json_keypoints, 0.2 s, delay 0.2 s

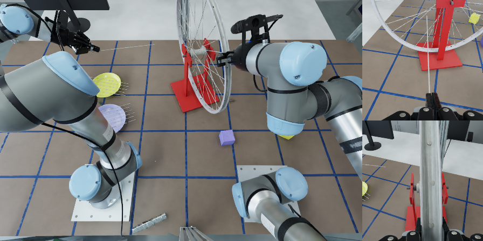R 358 -116 491, 72 26 -64, 35 -94 0, 24. L 558 406 336, 14 -77 -62, -98 -19 1, 4. Camera -114 24 942, 46 0 -89, 0 -100 0
{"right": {"points": [271.6, -147.4, 568.3, 350.2, -94.9, 491.2, 365.6, -136.4, 491.3]}, "left": {"points": [540.8, 498.5, 410.3, 545.9, 403.8, 335.8, 569.2, 408.2, 335.6]}}

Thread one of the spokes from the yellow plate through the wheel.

{"right": {"points": [271.5, -147.3, 568.2, 354.2, -106.0, 491.0, 361.3, -125.0, 491.1]}, "left": {"points": [430.3, 395.6, 433.2, 453.4, 301.2, 362.1, 472.3, 308.0, 361.9]}}
